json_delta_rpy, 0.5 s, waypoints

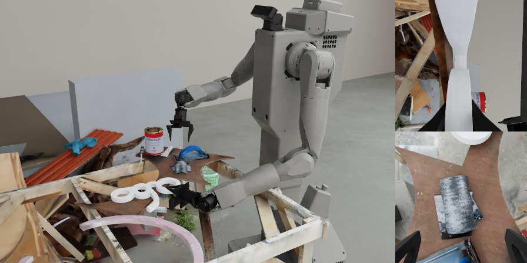R 478 -200 149, 22 48 -85, 91 -42 0, 88. L 611 59 14, 57 -82 -1, 2 0 100, 21. Camera 1049 1638 892, -32 -88 -34, -94 34 0

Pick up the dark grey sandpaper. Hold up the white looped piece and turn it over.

{"right": {"grip": 1.00}, "left": {"position": {"x": -2.3, "y": -2.9, "z": -1.3}, "rotation": {"roll": -0.1, "pitch": -0.1, "yaw": -0.2}, "grip": 0.00}}
